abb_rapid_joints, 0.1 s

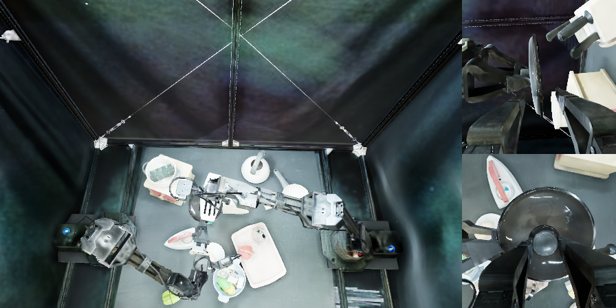R joints -9 31 -46 0 87 -1, 82 82 238, 5 29 -95, 99 -13 1, 26. L joints -28 23 15 77 106 -40, 26 88 215, 99 -13 -1, -1 0 -100, 33. Camera -211 10 1227, 44 -1 -90, 2 -100 2
T_ROB_R: MoveAbsJ [-9.1,30.8,-46.2,0.0,87.0,-0.6], vmax, fine, tool0;
T_ROB_R: g_MoveTo 26.4;
T_ROB_L: MoveAbsJ [-28.4,23.1,14.7,76.6,105.7,-39.8], vmax, fine, tool0;
T_ROB_L: g_MoveTo 33.0;

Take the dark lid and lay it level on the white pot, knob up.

T_ROB_R: g_MoveTo 11.8;
T_ROB_L: MoveAbsJ [-27.9,22.3,15.1,76.6,105.7,-40.0], vmax, fine, tool0;
T_ROB_L: g_MoveTo 31.9;
